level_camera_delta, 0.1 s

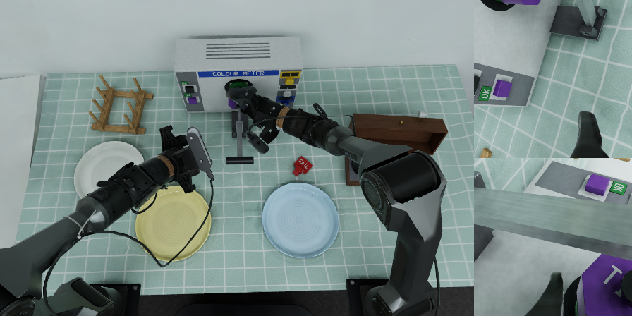R -13 736 453, -77 34 55, -41 -91 -1, 71. L -113 716 316, 33 72 61, 32 53 -79, 39. Camera 858, -2 92 38, 100 2 0

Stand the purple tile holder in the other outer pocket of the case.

R500500500500500500501 L502488469500513520501
